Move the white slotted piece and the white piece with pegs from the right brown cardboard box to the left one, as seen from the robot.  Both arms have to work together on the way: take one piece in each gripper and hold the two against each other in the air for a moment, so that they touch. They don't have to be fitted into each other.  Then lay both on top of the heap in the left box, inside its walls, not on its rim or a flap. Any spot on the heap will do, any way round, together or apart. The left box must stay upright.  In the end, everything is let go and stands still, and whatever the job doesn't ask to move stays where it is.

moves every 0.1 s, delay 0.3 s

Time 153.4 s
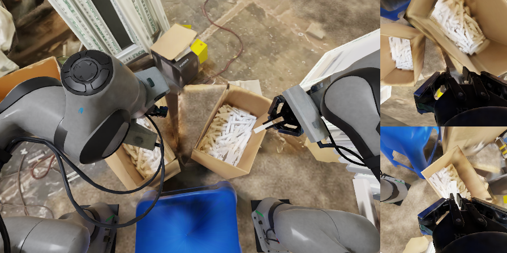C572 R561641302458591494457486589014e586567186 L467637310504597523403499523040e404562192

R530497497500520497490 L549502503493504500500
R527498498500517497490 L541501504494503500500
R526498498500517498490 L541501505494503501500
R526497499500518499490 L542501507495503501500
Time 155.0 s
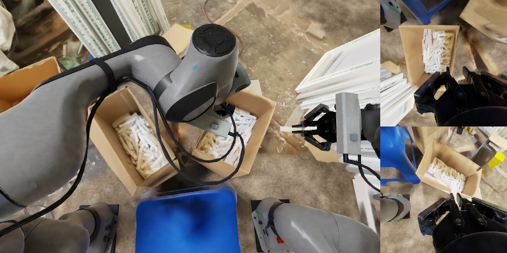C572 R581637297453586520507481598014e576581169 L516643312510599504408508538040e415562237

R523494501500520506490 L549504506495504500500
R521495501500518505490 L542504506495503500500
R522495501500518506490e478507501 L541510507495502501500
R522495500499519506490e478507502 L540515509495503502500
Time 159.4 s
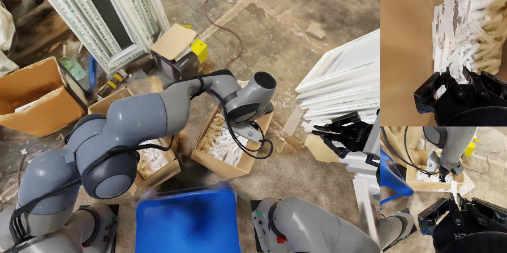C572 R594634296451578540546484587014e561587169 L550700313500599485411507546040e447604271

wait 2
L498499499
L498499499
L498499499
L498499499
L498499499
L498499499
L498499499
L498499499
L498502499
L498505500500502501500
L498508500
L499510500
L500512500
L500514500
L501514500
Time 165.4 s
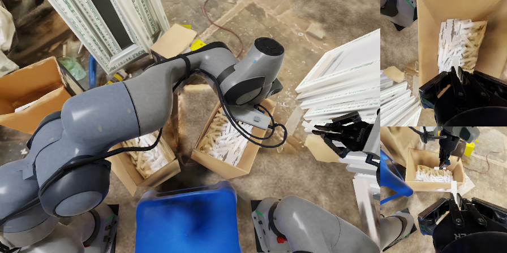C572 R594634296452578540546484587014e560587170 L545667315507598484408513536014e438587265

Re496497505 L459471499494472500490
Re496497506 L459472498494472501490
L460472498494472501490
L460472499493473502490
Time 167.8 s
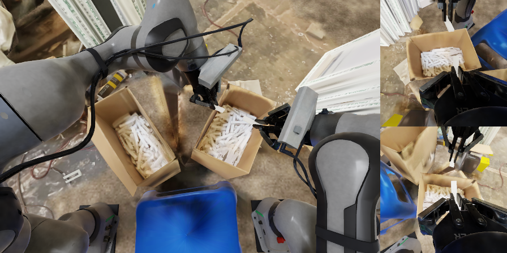C572 R548635301449578536542486590014e553601162 L517639317540585466441495419014e414566249

R486494506502505501490 L503490487494492504490
R489495505502504501490 L503491487495494503490
R492495504501504501490 L503491487497497503490
R493495503501504501490e504504496 L503492488498498503490
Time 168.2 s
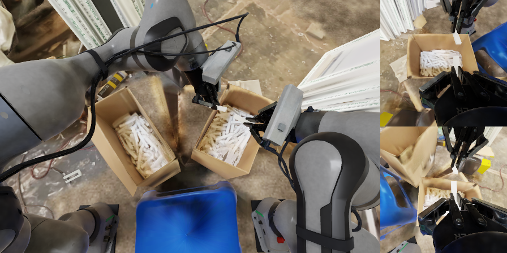C572 R542635303450579537542485589014e553602162 L518638316543583464450489414014e414566249

R494495503501504501490e503503496 L503492488498499502490
R494495503501504501490 L504492489
R495495504501504501490 L504493489
R496494505501505502490 L505493490
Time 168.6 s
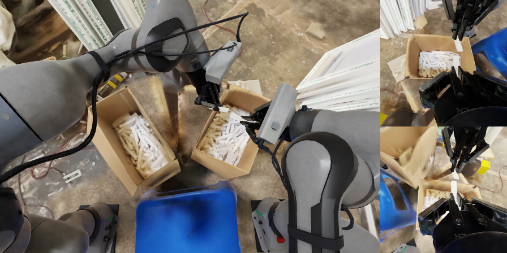C572 R539635304451579537543484589014e552603162 L519638315543582463453486413014e414566249

R496494505500505502490 L505493490
R495494505500505502490 L506493489
R496494505501504502490 L506493489
R496494505501504502490 L507493489
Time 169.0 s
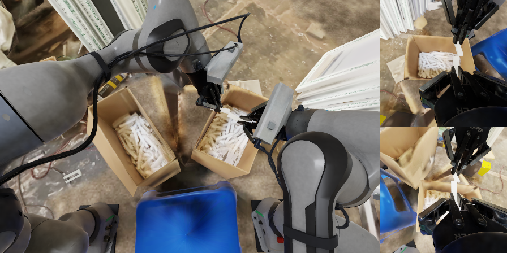C572 R537635304451579537542484589014e552603162 L520638314544582463453486413014e414566249

R496493505501504502490 L507493489
R496493505501504502490 L507493489
R496493505501504502490 L507493489
R496493505501504502490 L507493489
R496493505501504502490 L507493489
R496493505501504502490 L507493489
R496493505501504502490 L507493489
R496493504501504502490 L507493489
R496493504501504502490 L507493489
R496493504501504502490 L507493489
R496493504501504502490 L507493489
R496493504501503502490 L507493488
R496493504501503502490 L507493488
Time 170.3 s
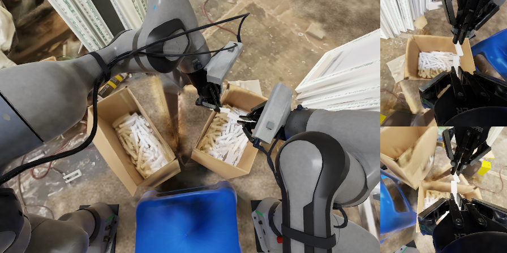C572 R537636304451579537543484589014e552603162 L520638314544582463454485413014e414566249

R501493502501501499490 L493490493501502502490
R505493499502498497490 L479487498503504501490
R508493498502497495490 L471486501503505501490
R510494497502493491490 L461487496508511500490
R513497496502490488490 L455490492512517500490
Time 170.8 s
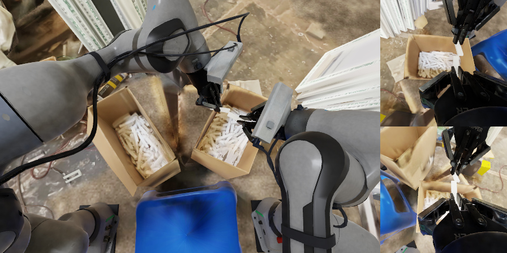C572 R537636304451579538543484589014e552603162 L520638314544582463454485412014e414566249

R514497496502487485490 L454493485515521500490
R514497495501485485490 L455495479516522501490
R513497495500485484490 L455497477517523502490
R513497495500484485490 L455498477517524502490
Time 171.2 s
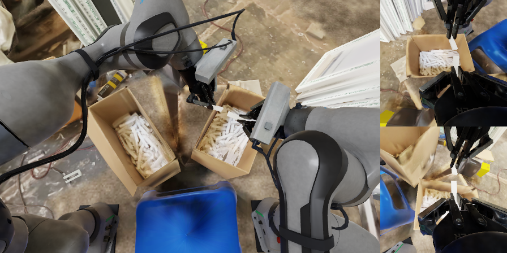C572 R537634305454581537536479591014e552602163 L513635314542584465445493417014e412564244

R514496495500484485490 L454499479517524503490
R514497495500484485490 L453499481517524503490
R515497495499484485490 L453499481516524504490
R515496495499484485490 L453498481516525504490
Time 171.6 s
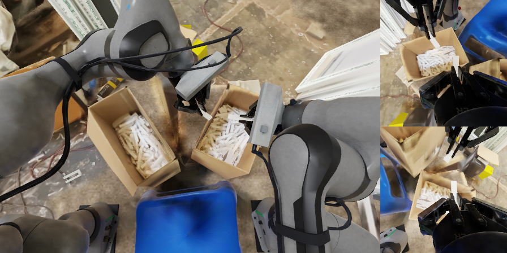C572 R538634304459585533522474594014e552598165 L506634309538587468430505429014e410560235

R514496495499484485490 L454498481516525504490
R514496495499484485490 L454497481516525505490
R514496495498484485490 L454497480515525505490
R514497495498483484490 L455497480514526506490
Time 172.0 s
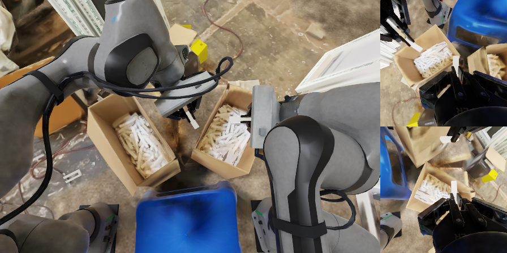C572 R539633304465590528503471596014e554594167 L497634303532591473416515448014e407558224

R514497495498483485490 L456496479514526506490
R514497495498483485490 L456496480513526506490
R514496495497483486490 L457496479513526506490
R514496495497483486490 L456496479513526506490
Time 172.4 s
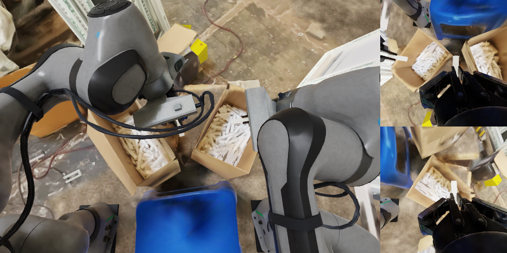C572 R540633303472593523484472595014e555590170 L488633298526594479406520473014e405558213

R514495495497482486490 L456496479512526507490
R514495495496482486490 L456495479512527507490
R514495495496482486490 L456495480511527508490
R513495495496482487490 L457494480511527508490
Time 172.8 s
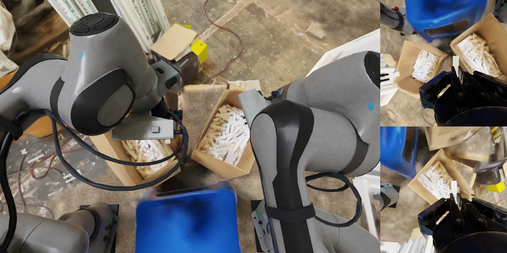C572 R542632303480597516464477590014e556585173 L478633292519597485402519503014e401559202

R512496495497487490490 L466495485508519507490
R512496495497488490490 L467495486508517506490
R513496495497489490490 L468495488507517507490
R513495494497489490490 L469495488507517507490
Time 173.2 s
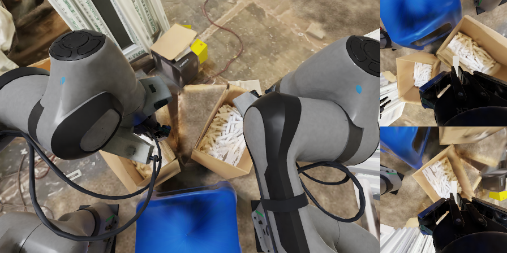C572 R543632303487599511447484583014e557581177 L470633287512599491405514529014e397561193

R512495495498492492490 L474495491505513506490
R512495495498492492490 L476495492505511506490
R513495495498493493490 L476495493504510506490
R513495495498493493490 L477495494504510506490
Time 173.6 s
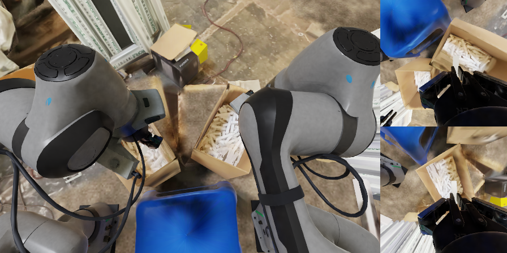C572 R543632303491599507439489578014e558579179 L465633284508599494410510543014e394563187

R512495495498493493490 L477494494504510506490
R512495495499493493490 L477494494504509506490
R512495495499494492490 L477494493504509506490
R513495495499495493490 L479494494504508505490
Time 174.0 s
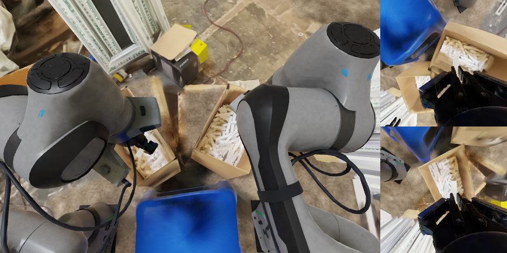C572 R543632303494600505434492574014e559578181 L463633282506600496414507551014e392564184

R512496496499496493490 L481494496503506505490
R512496496500497494490 L483494498503504504490
R512496496500498495490 L484494499503503504490
R513495496500499495490 L485494499502502504490
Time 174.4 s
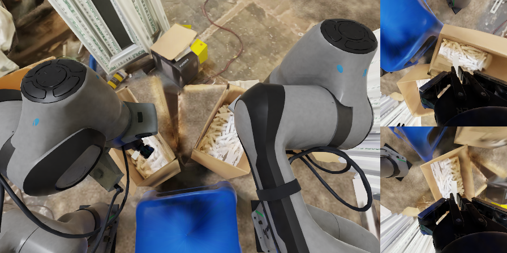C572 R544632302496600503429495571014e559577182 L460633280504600498419505558014e391566182

R513495496500499495490 L486494499502502504490
R511495496500499496490 L489495499502502503490
R507496497 L493496499
R504498498 L496498499
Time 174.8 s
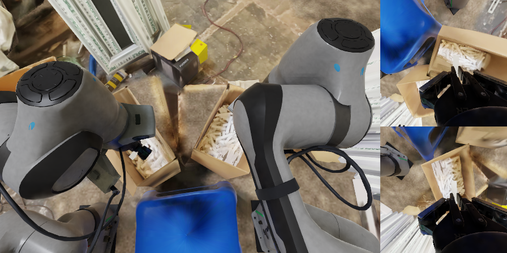C572 R544632302497600503429496570014e559576182 L459632280503600498419504559014e390566181

R502499499
hold
hold
hold
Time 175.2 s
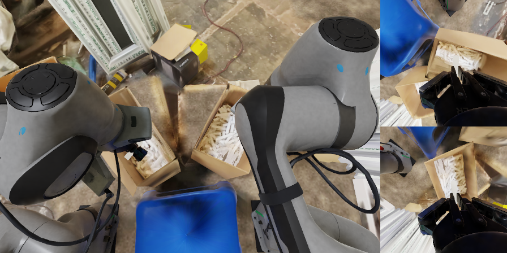C572 R547630302501600503427498569014e561576181 L456631279501600500420500560014e389567180

hold
L501500502
L501500502
L501500502
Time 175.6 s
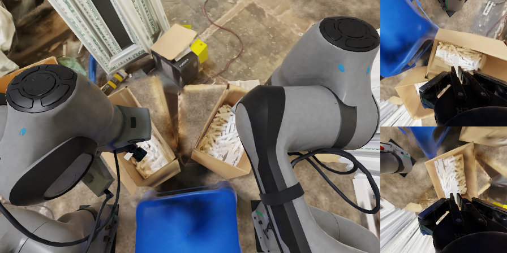C572 R547630301501600503428498569014e561576181 L456631279500600500420500560014e389567180

L501500502
L501500502
L502500502
L502500501
L502500501
L502500501
L502500501
L502500501
L502500501
L501515502
L500530503
L498544503
L498552500
L499554498
L500553496
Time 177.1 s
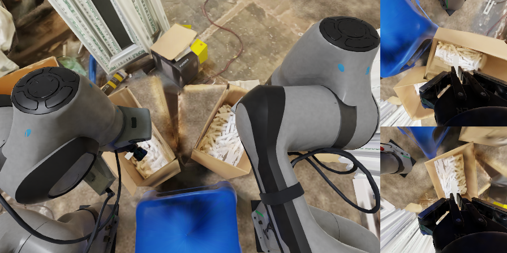C572 R547630301501600503428499569014e561576181 L455635280501600501420500560014e389567180

L501553495
L501552494
L502552493
L503552493498499498490
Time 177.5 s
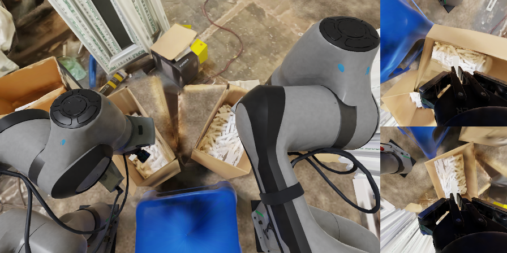C572 R547630301501600503428499569014e561576181 L454650281499600501421498561014e389566181

L504552493498499498490
L505550493498499497490
L505546494498499497490
L505542494498498497490
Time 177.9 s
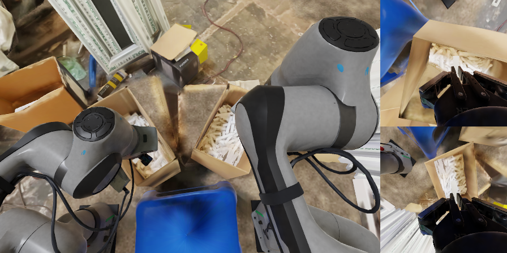C572 R547630301501600503428499569014e561576181 L452664281498600502421497561014e390565183

L505532495498498498490
L505524495498498498490
L506519496498498498490
L505516496499498497490
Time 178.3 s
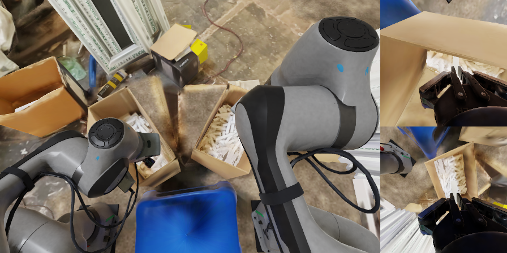C572 R547630301501600503428499569014e561576181 L452677280498600501421498562014e393563188

L504512496499497497490
L504509496499497497490
L504506495499497498490
L504504496499498498490
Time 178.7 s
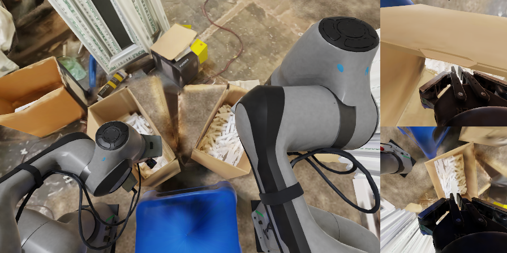C572 R547630301501600503428499569014e561576181 L453682280498600501422498562014e395562192

L504504496499498498515
L503504496499497498515
L502504497499498498515
L501503498499498499507
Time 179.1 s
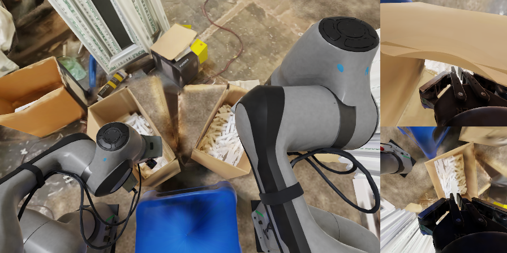C572 R547630301501600503428499569014e561576181 L453683280498600501422498562014e395561192

hold
hold
hold
hold
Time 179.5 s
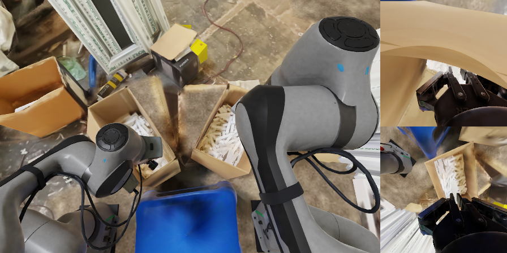C572 R547630301501600503428499569014e561576181 L454684279500600500420500560028e395561192

hold
hold
hold
hold
hold
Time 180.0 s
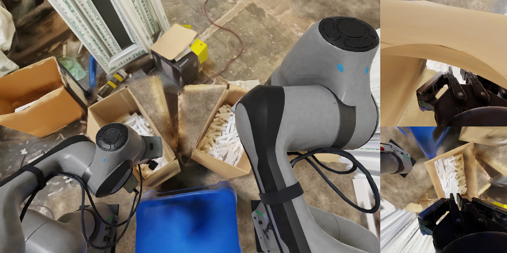C572 R547630301501600503428499569014e561576181 L454684279500600500420500560028e395561192

L500484500
L500469500
L500455500
L498444499
L495438499
L492438499
L491439499
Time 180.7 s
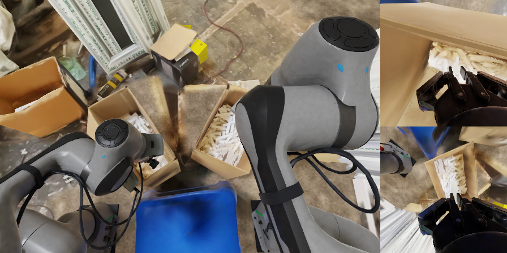C572 R547630301501600503428499569014e561576181 L455679279501600499420501560028e395562191

L490440499
L489441500502501502500
R485498498 L488442501502501503500
R471496496 L487442502502501503500
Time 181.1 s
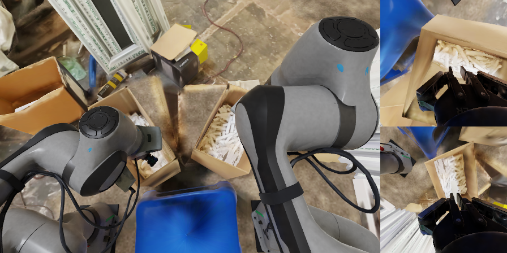C572 R547630301501600503428499569014e561576181 L457663279503600498420503559028e392564185

R458493495 L487442501501501504500
R447490493 L482443501501501504540
R443488492 L477443500501500504540
R443488490499500503490 L474445500502500504540
